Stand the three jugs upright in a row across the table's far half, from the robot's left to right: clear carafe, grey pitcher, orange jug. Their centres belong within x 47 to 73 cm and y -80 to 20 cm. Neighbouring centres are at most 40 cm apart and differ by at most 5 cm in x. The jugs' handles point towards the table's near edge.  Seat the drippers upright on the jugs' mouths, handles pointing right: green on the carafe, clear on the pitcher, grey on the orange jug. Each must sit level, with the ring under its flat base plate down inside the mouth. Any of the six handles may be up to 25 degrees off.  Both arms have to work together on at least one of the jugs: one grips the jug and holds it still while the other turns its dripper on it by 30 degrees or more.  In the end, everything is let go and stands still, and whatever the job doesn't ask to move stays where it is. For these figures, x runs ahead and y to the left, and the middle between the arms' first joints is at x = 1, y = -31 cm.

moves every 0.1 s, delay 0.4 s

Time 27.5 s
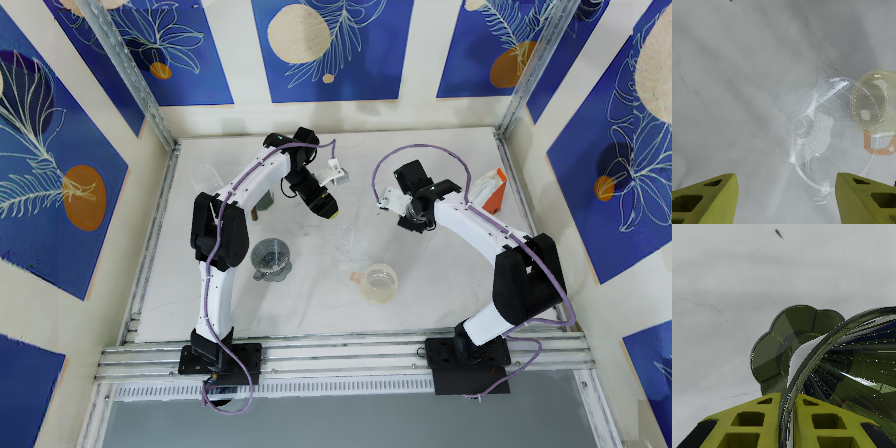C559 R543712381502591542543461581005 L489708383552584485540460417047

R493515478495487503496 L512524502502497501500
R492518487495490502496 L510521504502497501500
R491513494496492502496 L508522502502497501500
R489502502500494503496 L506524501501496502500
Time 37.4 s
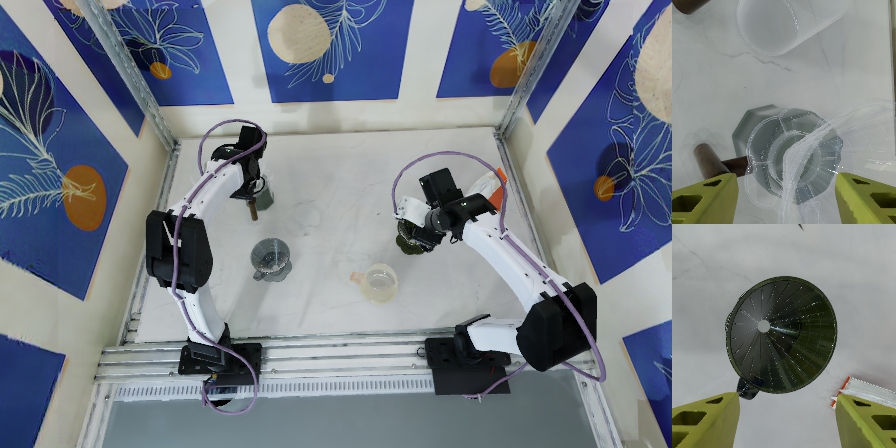C559 R549702369492590544540463584047 L427704406466582546509454589048

R557480504499535512500 L555482476499524501500
R552485505500532511500 L570492478500532502500
R541493504501527510500 L581498477501539502500
R533497505503524509500 L587502478502543501500
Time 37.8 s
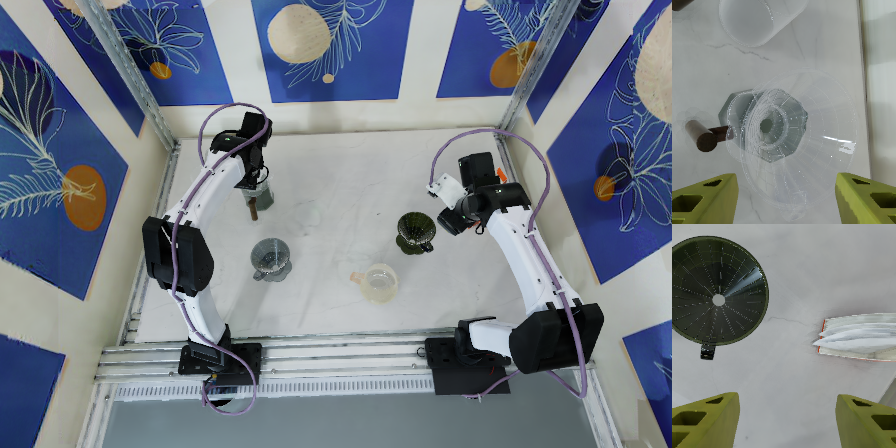C559 R568690371501588547575468558047 L434691404469581550512451586048

R521506503502519508500 L590509482502544500500
R515511504502515507500 L592514484501545500500
R508511505502510505500 L595508485503546499500
R504512504500507504500 L598505486505547499500
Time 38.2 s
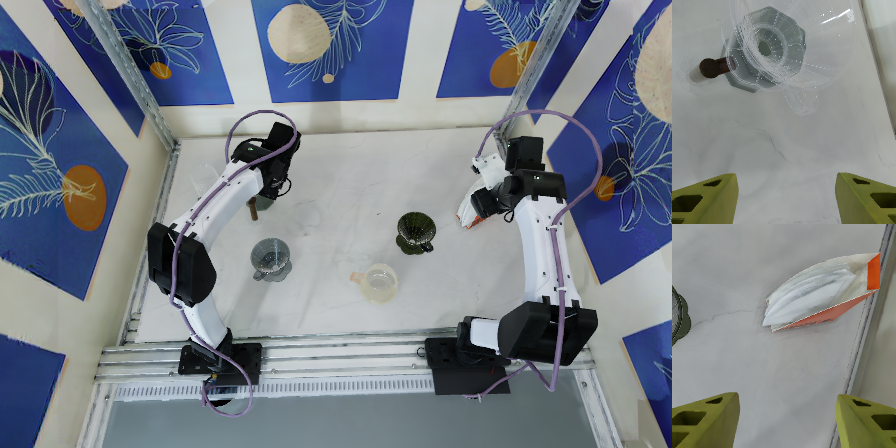C559 R586682374510586550592473529047 L454692397482582554539456581048

R501514502499504503500 L599508484504547499500
R501514501498503503500 L600507483505547498500
R501515500498503503500 L597504484505546498500
R500515500497503503500 L593504484504545498500
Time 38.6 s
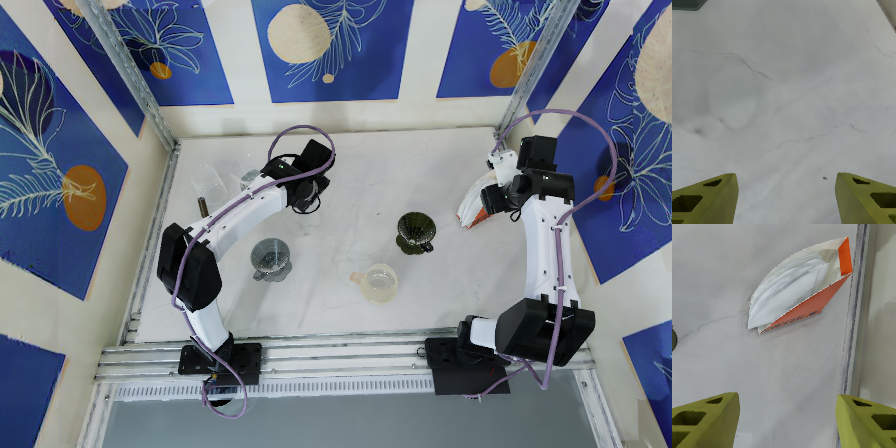C559 R591681375513585551596476516047 L476695391502583556566457562048

R501515500497503502500 L580505486503540498500
R500515500497503502500 L570507486502536499500
R501515500497503502500 L553508488502528499500
R501515500497503502500 L542508491502522498500
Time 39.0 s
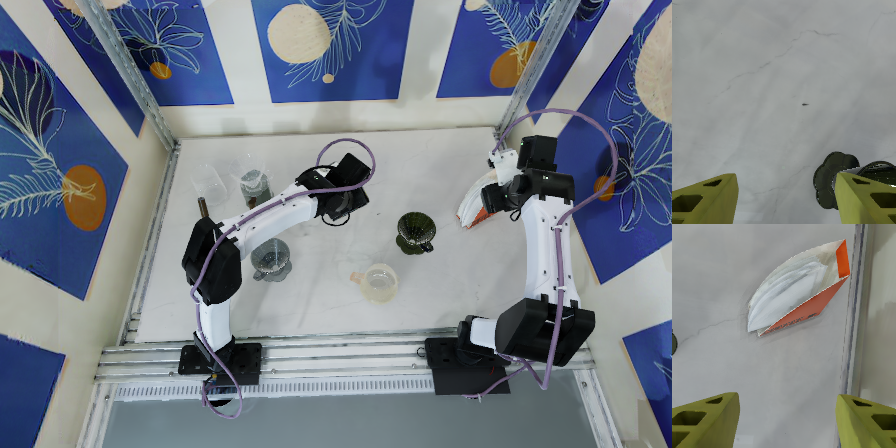C559 R591681375513584552596476515047 L506702384526584548588459524048

R501515500497503502500 L528505492502516498500
R500515500497503502500 L521500495502511497500
R501515500497503502500 L519495496502508496500
R501513500498502502500 L519493497502507495500
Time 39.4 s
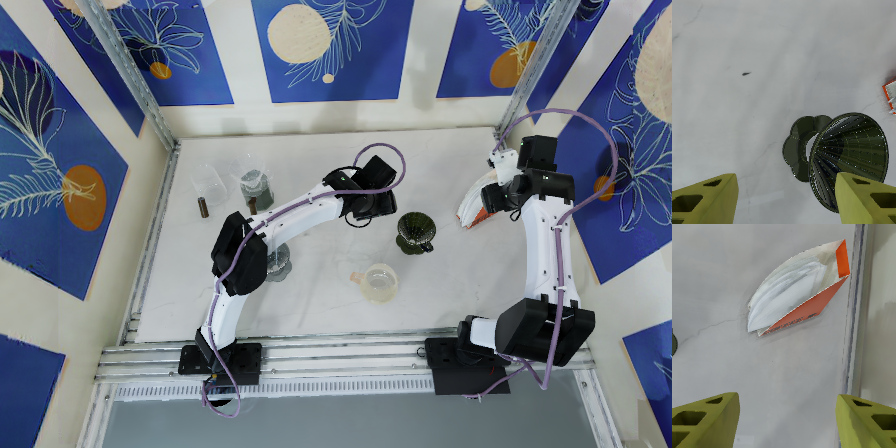C559 R591681375513584552596476515047 L523706382537584539592460497048

R501511500498502501500 L518493497502506495500
R501511500 L518494497502506496500
R501510500 L517494498502506496500
R501510500 L518494498502506496500
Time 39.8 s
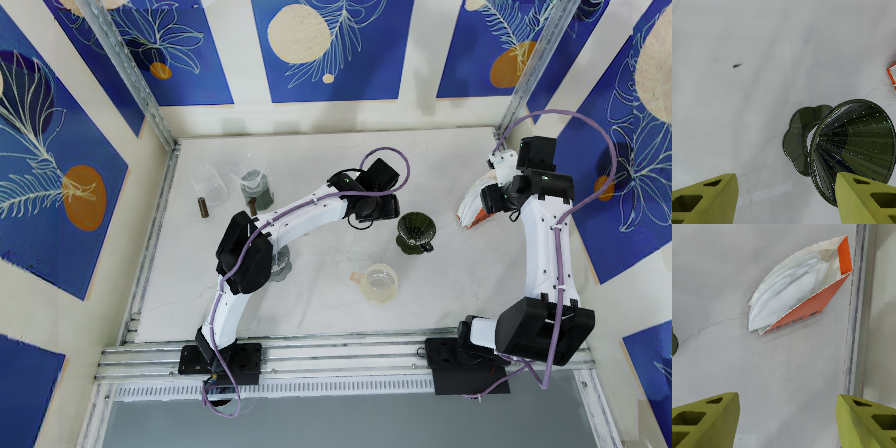C559 R591682375513585552596477514047 L524708381538585536592462492048

R500510500 L517495497502506496500
R501510500 L516496497502506496500
R501510500 L516497496502506496500
R501510500 L516497496502506496500
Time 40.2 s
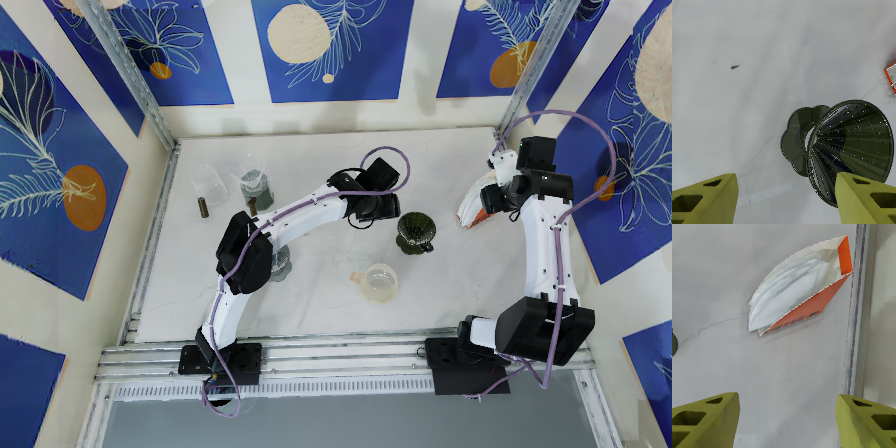C559 R591682376513585552596477514047 L525708381539585536592462492048

R501510500 L516497496502505496500
R501510500 L516497496502505496500
R501509500 L516497496501505496500
R501508500 L516497496501506496500
R501508499 L516497496501506496500
R501506499 L516497496501505496500
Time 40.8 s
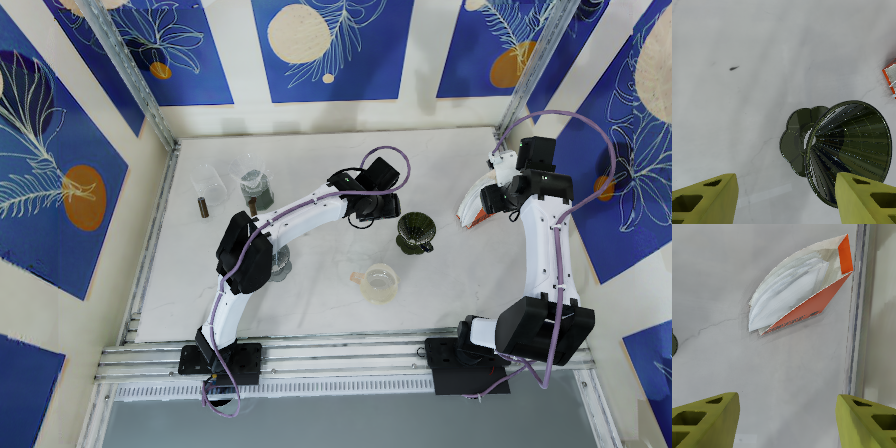C559 R591683376513585551596477514047 L525707381539585536592462491048

R501504500 L516497497502505496500
R501503500 L516497497502505496500
R501503500 L516497497502505496500
R501503500 L516497496501506496500
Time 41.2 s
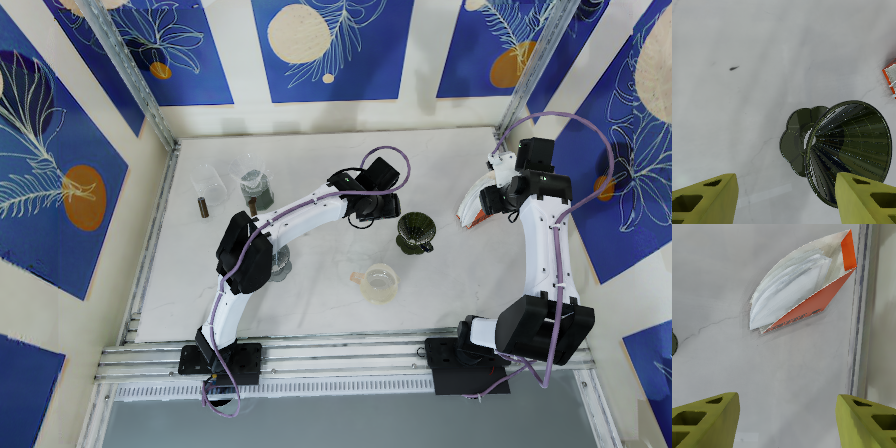C559 R591684375513585551597478513047 L525707381539585536592462491048

R501503500 L516497496501506496500
R501503500 L516497496501505496500
R501503500 L516497497502505496500
R500503500 L516497497502505496500
R500502499 L516497497502505496500
R500501500 L516497496501505496500
L516497496501506496500
L516497496501506496500
L525514490499506496500
L533530484498506496500
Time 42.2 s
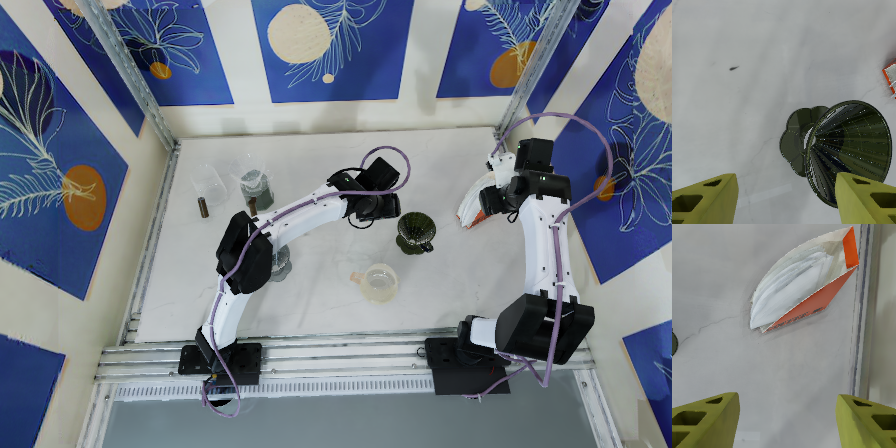C559 R591685376512586550597478513047 L525707381539585536592462491048

L538537489499504496500
L537539496501502496500
L532529505502501495500
L529518511503501494500
L527511513504501493500
L527507513504501493500
L525504511504501493500
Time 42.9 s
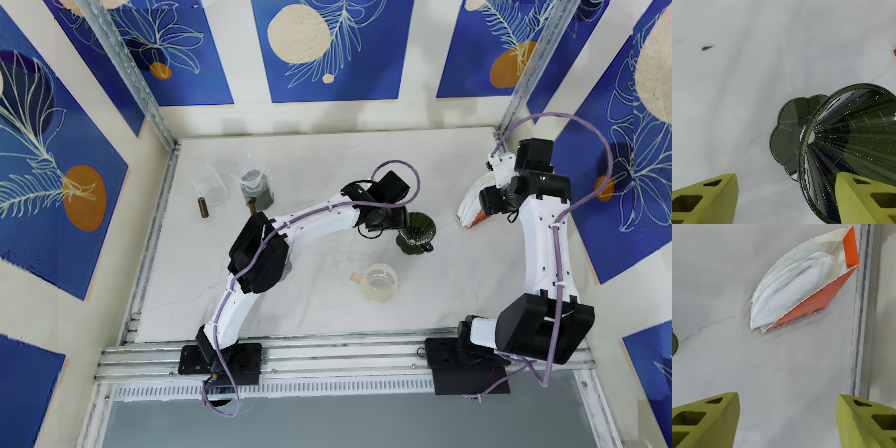C559 R591685376512586550597479513047 L532719379539586533592462489048

L523503508504501494500
L519499506503501494460
L517496504503501495460
L516494504503501495472
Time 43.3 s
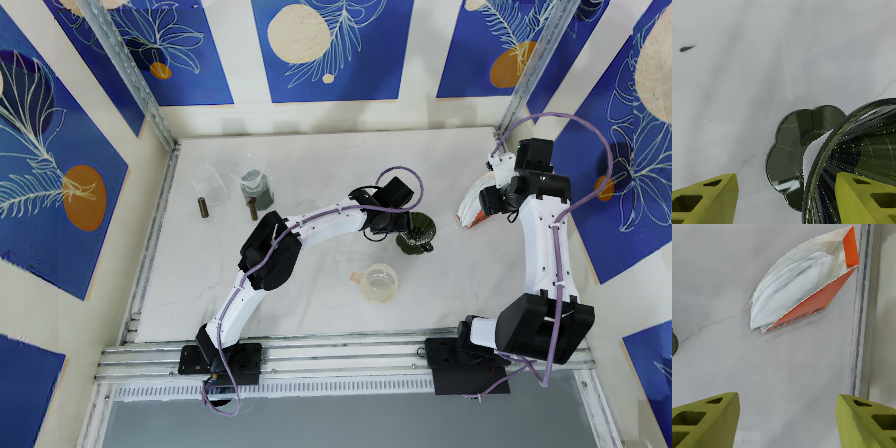C559 R591685376512586550597479513047 L535726381540586534592462489048

L515496502503501496493
L513499502502501496495
L512499502502501496495
L512499502502501496495
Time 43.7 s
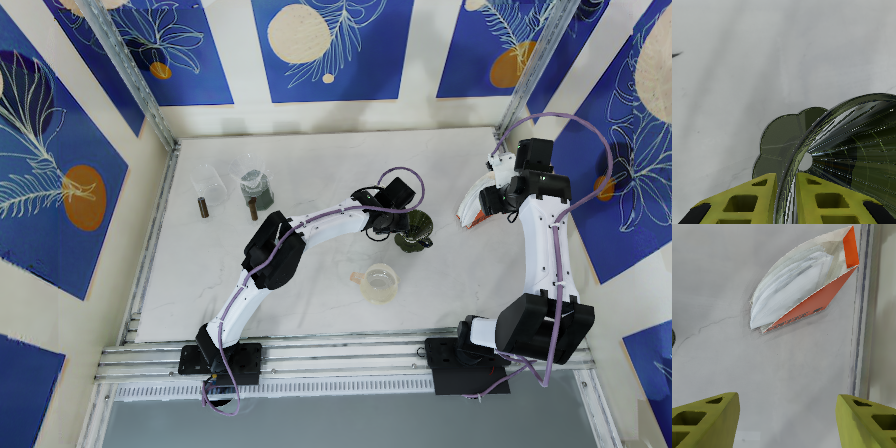C559 R591685376512586550597479513047 L537726382541585534591460489007

L510480500502502496495
L507462497503502496495
L496448495502503496495
L485436493502504495495
L477415488504505492495
L472399487507505489495
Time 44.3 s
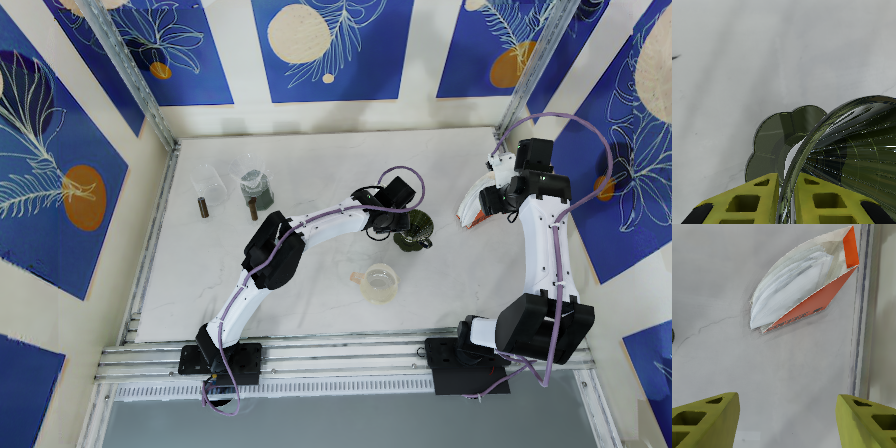C559 R591685376512586550597479513047 L537726382541585534591460489006

L469397485508506488495
L469404483508506489495
L462420485506505491495
L454432488505503493495
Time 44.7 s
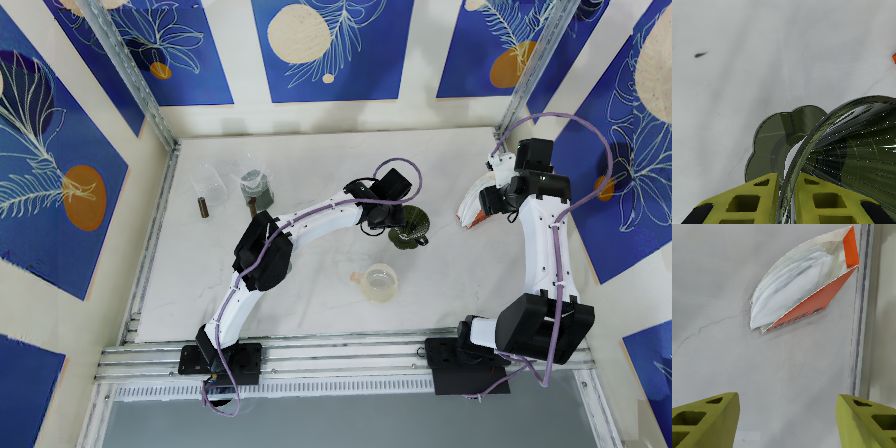C559 R591685376512586550597479513047 L531714380540585534591461489006

L442442494505499494495
L436446499506496493495
L432450503507494493495
L432453506508493493495
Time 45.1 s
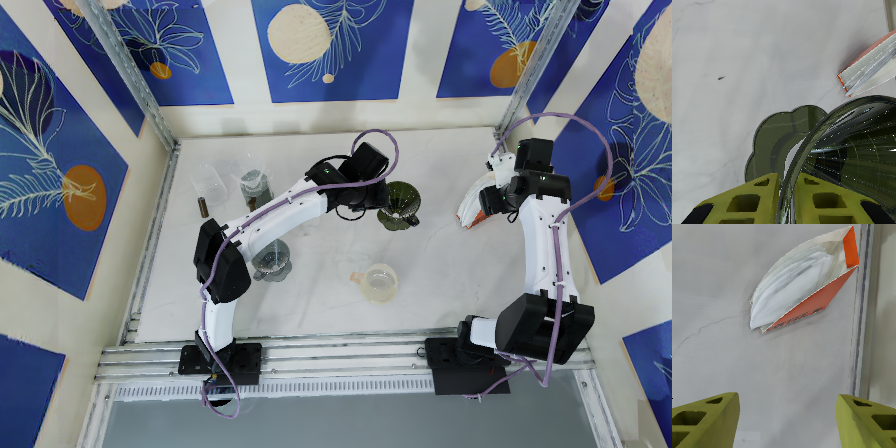C559 R591685376512586550597479513047 L522689378548578540588454486006

L433459509508492493495
L433465511508492494495
L433469512508492495495
L434471514509492495495
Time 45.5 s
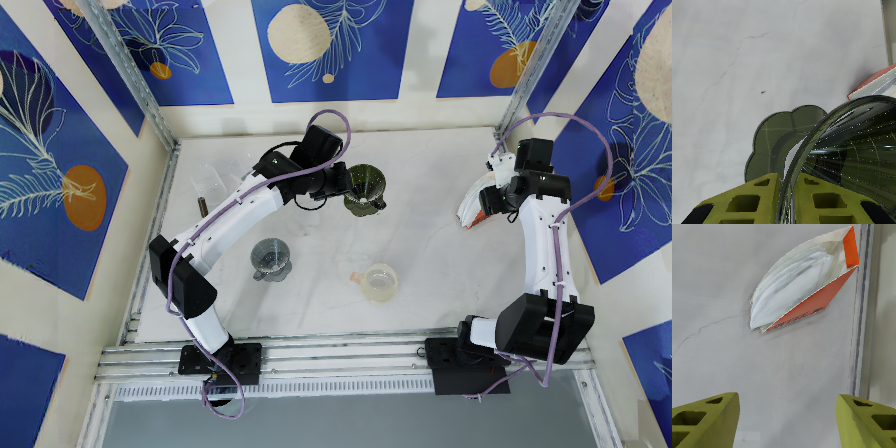C559 R591685376512586550597479513047 L496674381545575548587452495006

L435472515509491495495
L436473516510491496495
L437473523511491497495
L438474530512491498495
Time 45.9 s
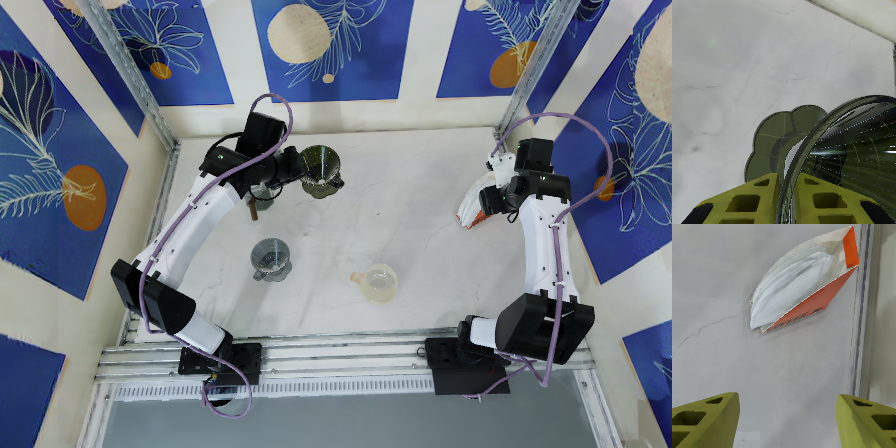C559 R591685376512586550597479513047 L470667387537572558586449508006

L437474532512491498495
L437472534513492499495
L436474536513491499495
L435475536513491500495
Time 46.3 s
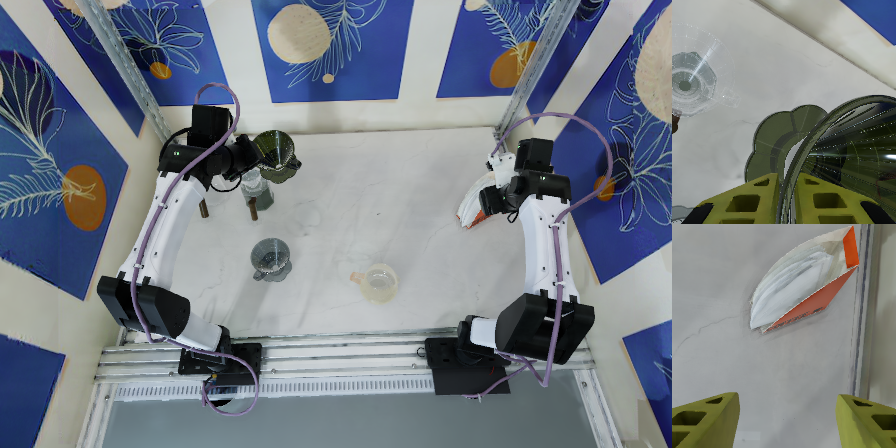C559 R591685376512586550597479513047 L447664393527570566583448522006

L434480536511490501495
L433482536510489501495
L434490533507488501495
L436496530504487500495
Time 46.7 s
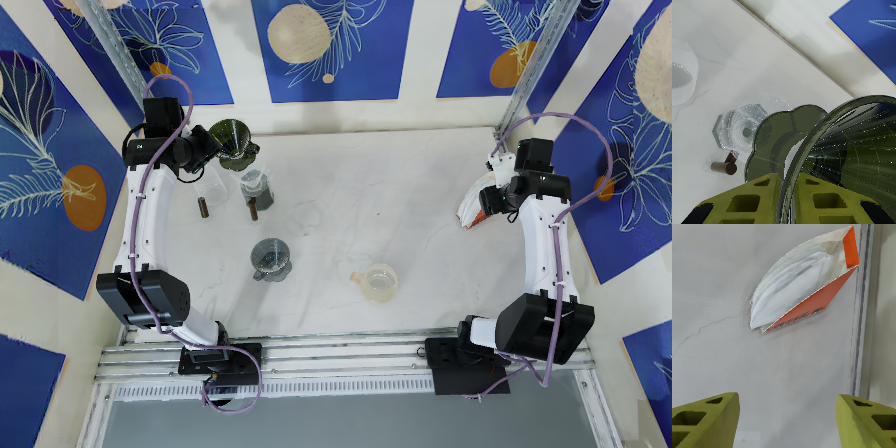C559 R591685376512586550597479513047 L418663401511569571576448539006

L450503526502489499495
L461510522499491498495
L481521515495495497495
L493529511492497496495
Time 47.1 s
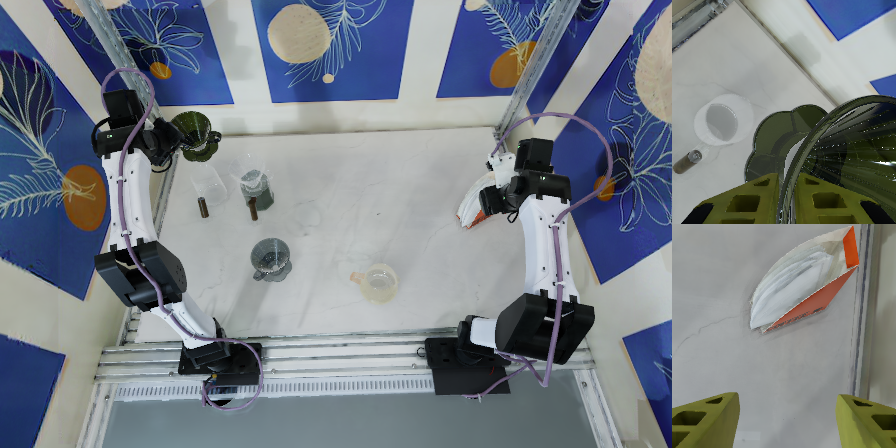C559 R591685376512586550597479513047 L393665409497570571567448553006

L501536508491498496495
L504540507490498496495
L504532508494499497495
L503527508497499498495
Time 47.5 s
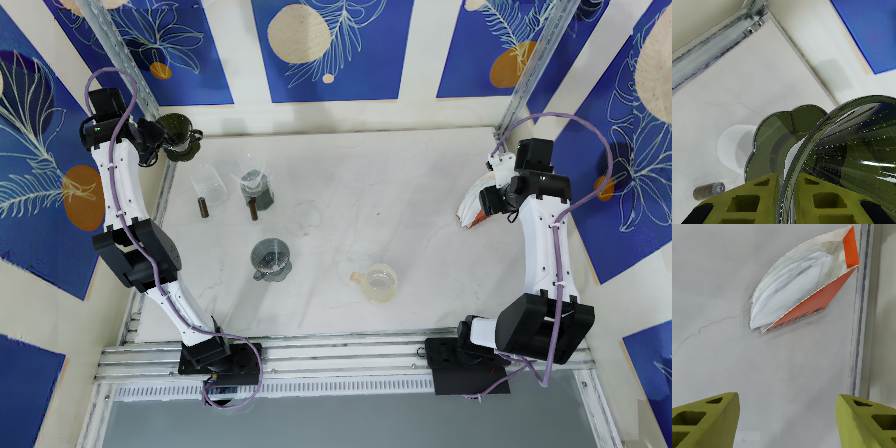C559 R591685376512586550597479513047 L381674414493575565560451563006

L504516508
L504505510
L503498513505501501496
L504497513505502501495
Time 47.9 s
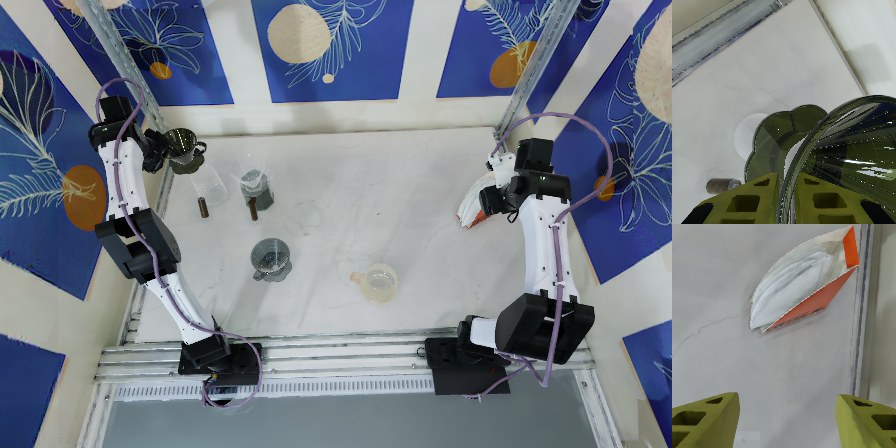C559 R591685376512586550597479513047 L380686414494583556555457571006

L504497513505502501495
L504497513505502501495
L504497513505502501495
L504497513505502501495
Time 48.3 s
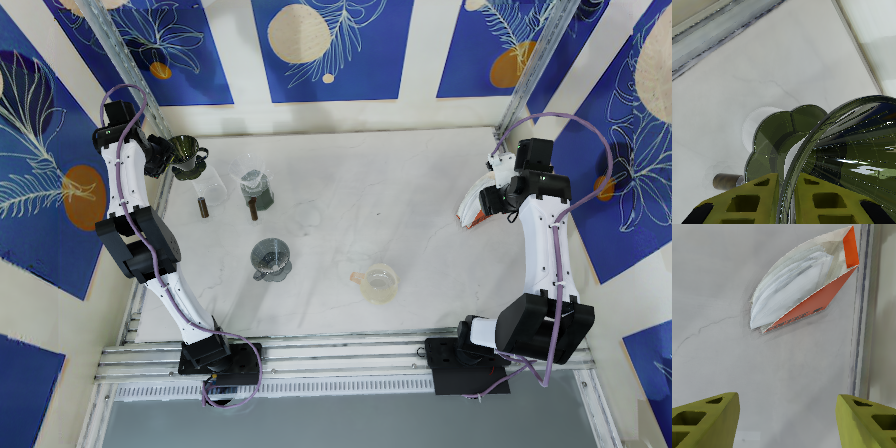C559 R591685376512586550597479513047 L380689412494585553554458573006

L504497513505502501495
L504497513505502501495
L504497511504502501496
L503498508503501500495
L502500505
L501500503
L501501503
L501501502
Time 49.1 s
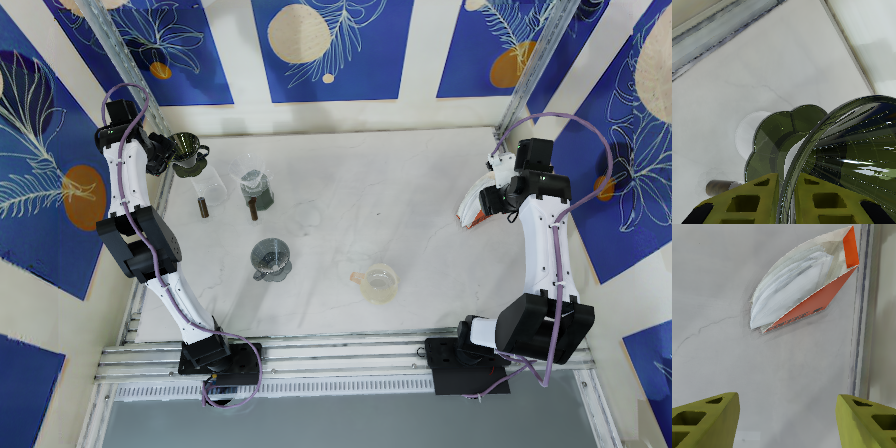C559 R591685376512586550597479513047 L380688415494583555555457571006

L501501502
L501501502
L501501502
L501501502
L501501502
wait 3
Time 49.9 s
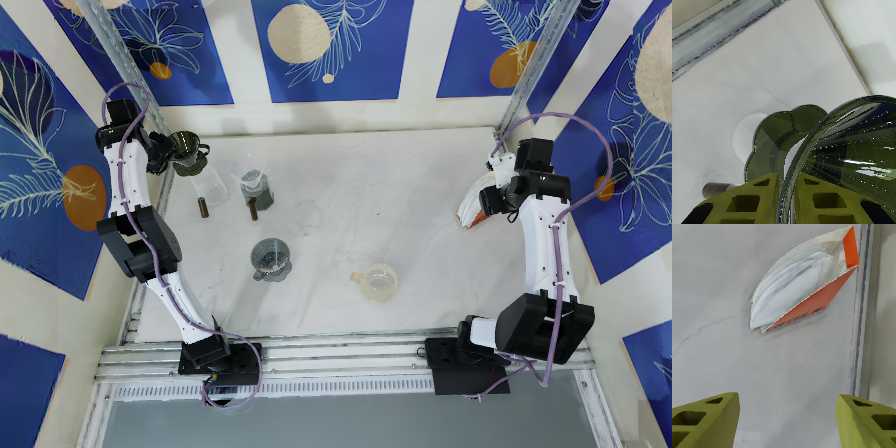C559 R591685376512586550597479513047 L380688415493583556555456571006

hold
hold
L510493501503504499495
L519487501506508499495
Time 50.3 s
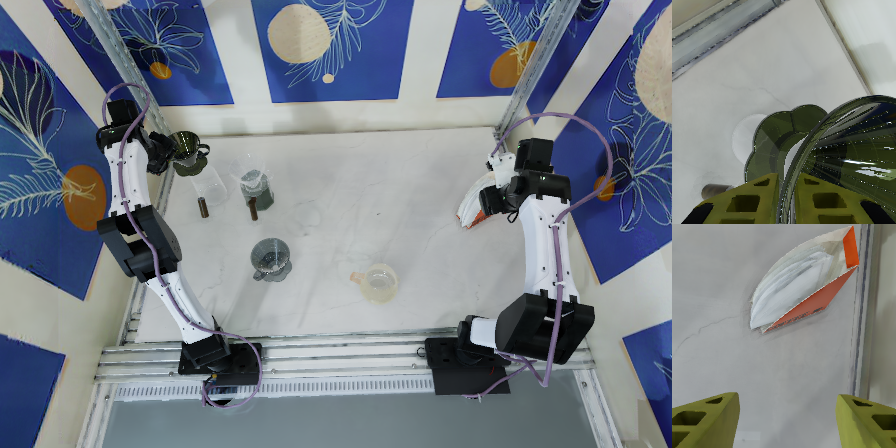C559 R591685376512586550597479513047 L380689416493583556555456571006

L521492500507508498495
L519491499509508498495
L512486499510506499495
L506480501511504501496
L503478503510503502496
L502481502509503503495
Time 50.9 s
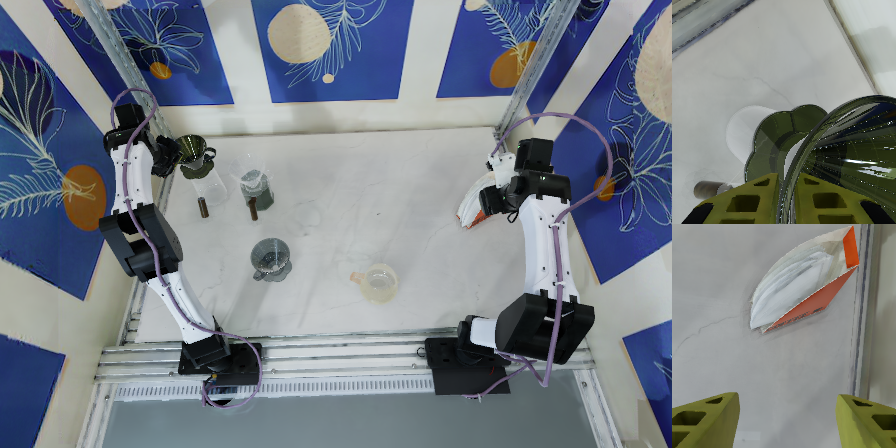C559 R591685376512586550597479513047 L383692416497583555556455570006

L503484501508503502496
L503487500507503502495
L503486500507502502496
L503485501508502502495
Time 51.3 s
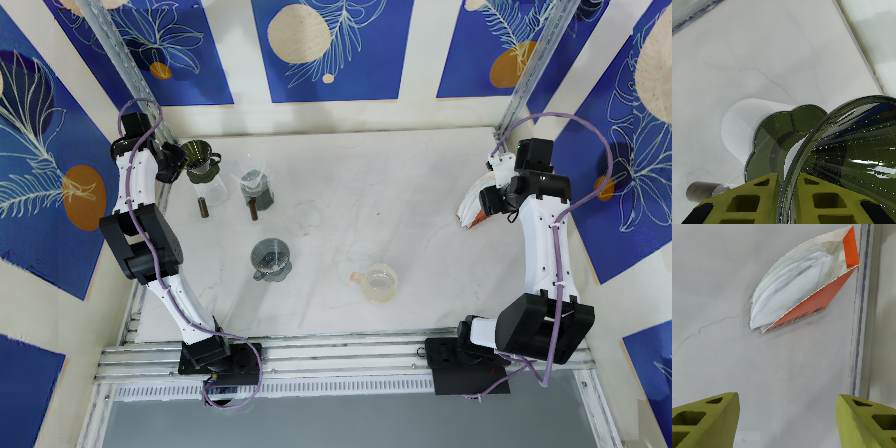C559 R591685376512586550597479513047 L386698416500582557556453568006

L503485501507502502496
L503487500506502502496
L503487499504502501540
L504487497503502501540
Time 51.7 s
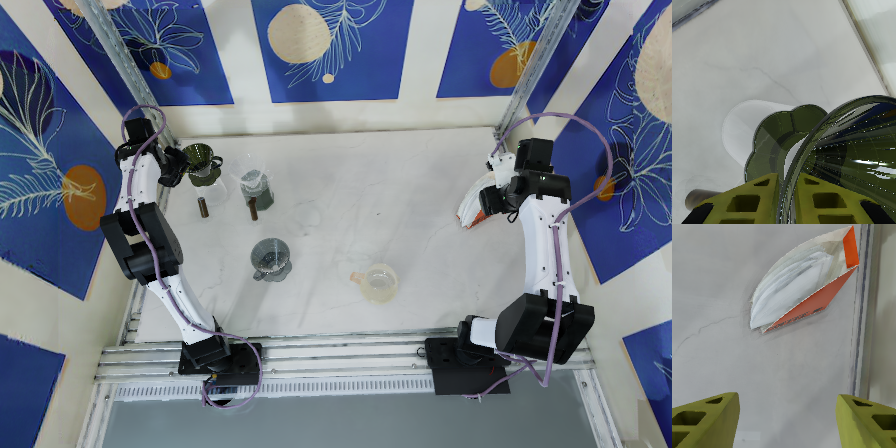C559 R591685376512586550597479513047 L386702416500582558557452567006

L504487496502502501530
L504486496502502501505
L503486496502502501500
L503486496502502501500
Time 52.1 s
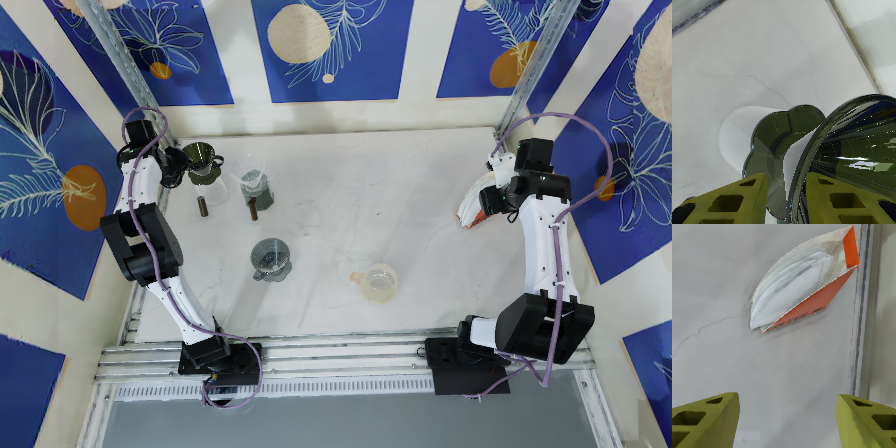C559 R591685376512586550597479513047 L385702417499580561557451565031

L503486496503502501500
L503486496503502501500
L504472490502502501500
L505457485502502501500
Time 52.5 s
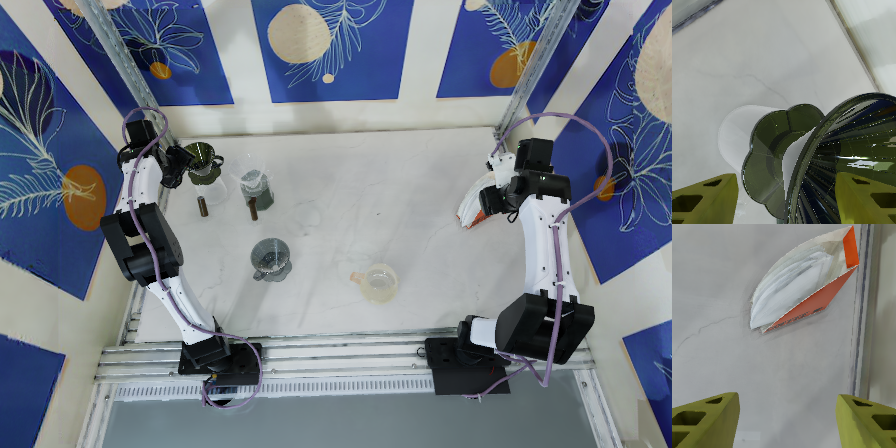C559 R591685376512586550597479513047 L386702417500580561558451565048

L507443478503503501500
L508431474504503502500
L517437467502511503500
L527451462500518504500
L539472454497528506500
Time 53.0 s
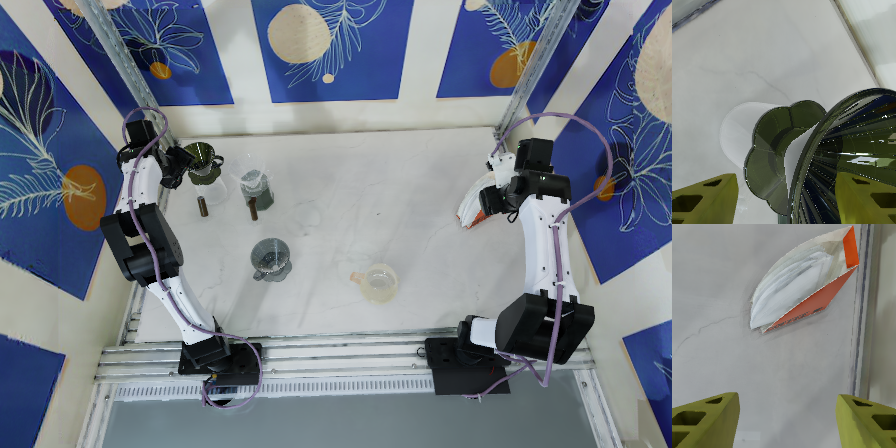C559 R591685376512586550597479513048 L386700416500580560557451566048

L547486448495535507500
L559495445496541509500
L568499444497544510500
L574500445501546511500
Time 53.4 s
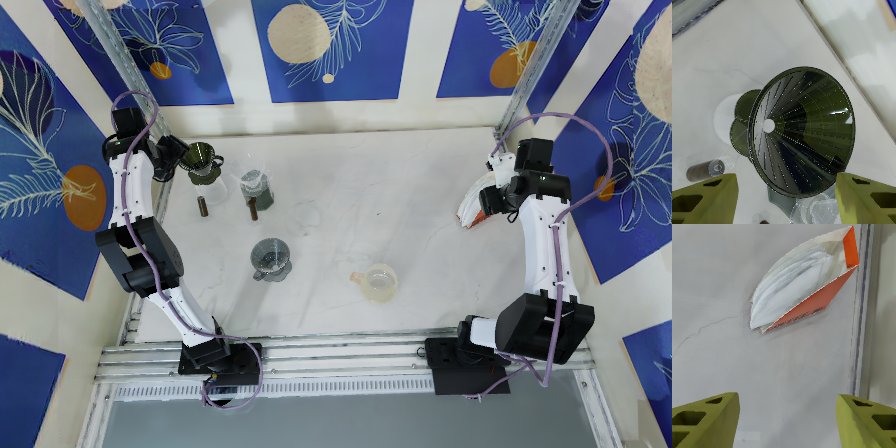C559 R591685376512586550597479513048 L389686412501578563562450560048

L575498447504547511500
L575499449508546511506
L574499451510546510506
L574502452511545509500
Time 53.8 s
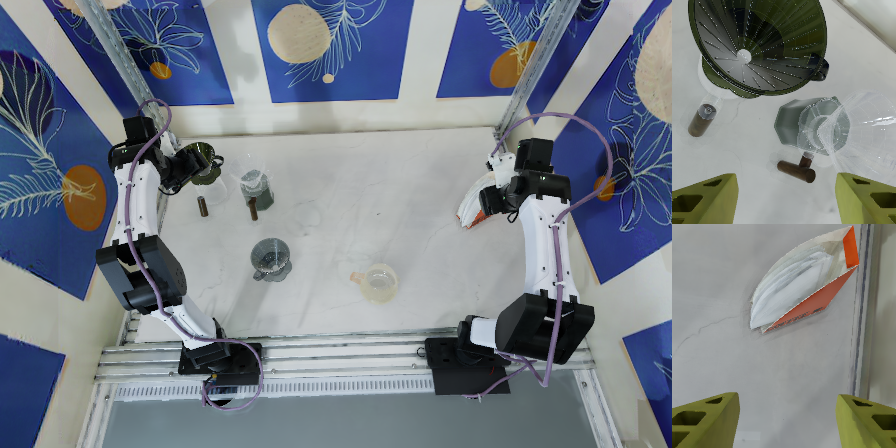C559 R591685376512586550597479513048 L406686398517581556585459534048

L573501455512544509500
L572503456513543508500
L570504457514542507500
L566504459514541506500
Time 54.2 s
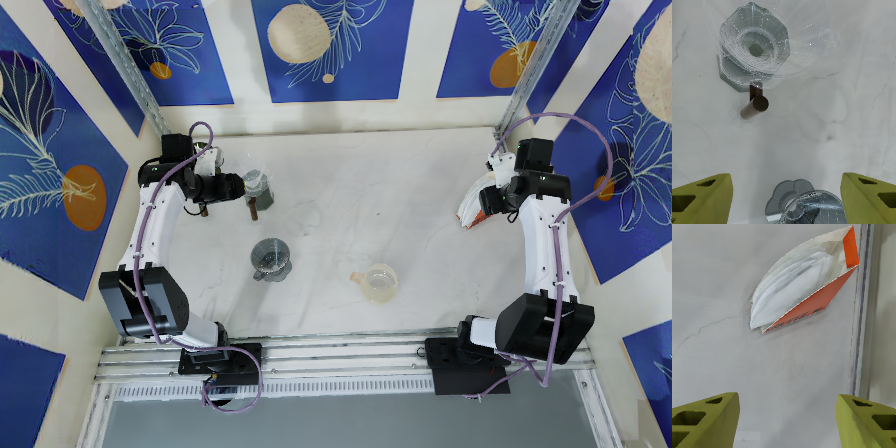C559 R591685376512586550597479513048 L430689384533582547594467490053

L564504461515541506500
L561509465513541505500
L559516467511541504500
L556512472512541503500
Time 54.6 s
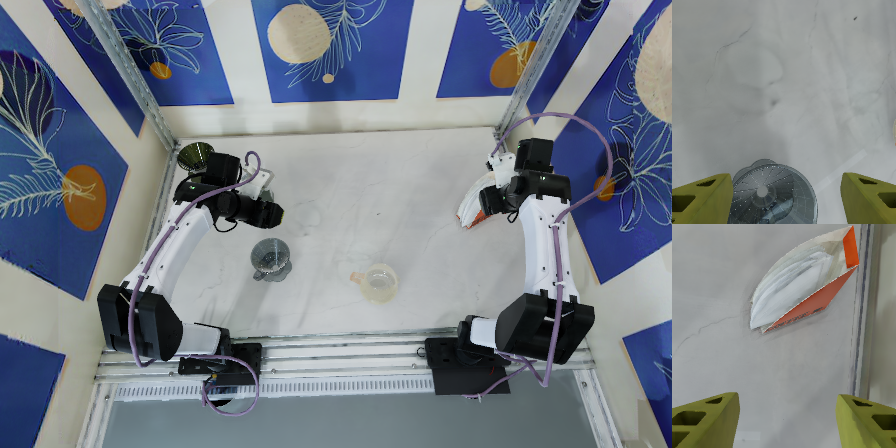C559 R591685376512586550597479513048 L456694371547581535581476447053

L556509475513541502500
L549507476513541501500
L544505478513540499500
L536504483511536498500
